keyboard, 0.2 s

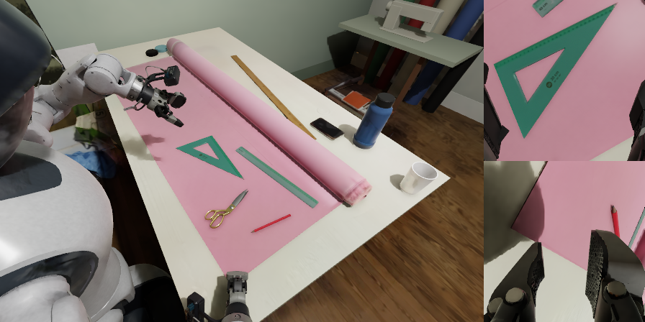R -15 708 195, -4 58 81, 4 -81 59, 30. L -200 476 647, 75 65 12, 9 8 -99, 93. Camera 748, 0 74 67, 100 0 0

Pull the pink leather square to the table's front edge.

R> d2 f1 s1 i2 q1 x1 L> d5 f7 s16 i1 e2 j1 x10
